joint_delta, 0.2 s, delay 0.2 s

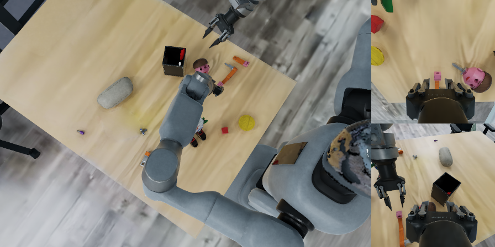R joints -118 -34 53 90 72 -1 -40, 529 -278 207, 31 57 -76, 92 -39 9, 44. L joints -19 -80 86 -81 109 -30 -25, 414 -197 72, -10 -49 -87, 99 -11 -5, 39. Camera 251 250 1356, 14 -18 -97, -82 -57 -1

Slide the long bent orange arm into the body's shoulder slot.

R451438533503529492528501 L500500500500500500500501
